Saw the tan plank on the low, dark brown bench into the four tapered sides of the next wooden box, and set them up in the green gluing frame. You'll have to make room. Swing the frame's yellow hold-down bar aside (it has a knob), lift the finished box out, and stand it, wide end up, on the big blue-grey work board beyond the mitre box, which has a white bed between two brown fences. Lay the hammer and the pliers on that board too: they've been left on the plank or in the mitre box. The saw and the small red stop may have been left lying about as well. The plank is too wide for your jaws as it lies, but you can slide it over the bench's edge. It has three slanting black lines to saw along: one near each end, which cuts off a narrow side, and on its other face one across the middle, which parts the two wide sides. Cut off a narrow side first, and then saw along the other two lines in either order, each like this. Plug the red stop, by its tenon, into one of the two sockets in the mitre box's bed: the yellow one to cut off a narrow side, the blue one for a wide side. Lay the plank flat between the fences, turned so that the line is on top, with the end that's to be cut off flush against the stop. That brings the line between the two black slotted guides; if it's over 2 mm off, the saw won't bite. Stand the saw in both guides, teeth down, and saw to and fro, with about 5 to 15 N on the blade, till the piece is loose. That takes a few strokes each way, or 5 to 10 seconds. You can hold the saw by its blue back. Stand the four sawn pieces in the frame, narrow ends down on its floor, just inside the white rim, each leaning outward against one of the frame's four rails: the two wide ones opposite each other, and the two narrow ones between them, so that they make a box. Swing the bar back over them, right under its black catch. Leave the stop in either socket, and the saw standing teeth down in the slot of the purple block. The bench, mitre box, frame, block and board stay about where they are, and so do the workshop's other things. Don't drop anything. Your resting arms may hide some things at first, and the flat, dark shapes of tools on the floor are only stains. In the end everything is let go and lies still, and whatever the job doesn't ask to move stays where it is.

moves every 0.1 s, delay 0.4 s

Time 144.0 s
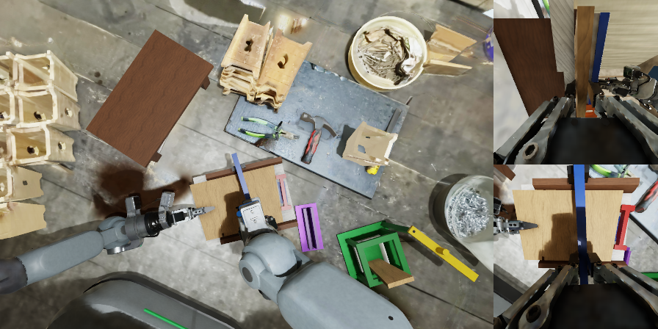C585 R505707231495599516595500530014e567571186 L477718238597497524497400500021e361643199

R498500506503500501490e495493506 L499505499
R501500500503500501490 L499505499
R502500495 L499505499
R503501491 L499505499
R504501489 L499505499
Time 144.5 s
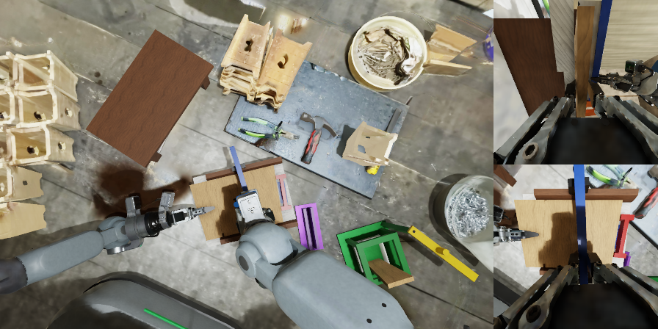C585 R504707236494598517595500530014e564570190 L477718238597497524497400500021e361643199

R504501488 L499505499
R504502488 L499505499
R504502487 L499505499
R505502487 L499505499
R503501491 L499505499
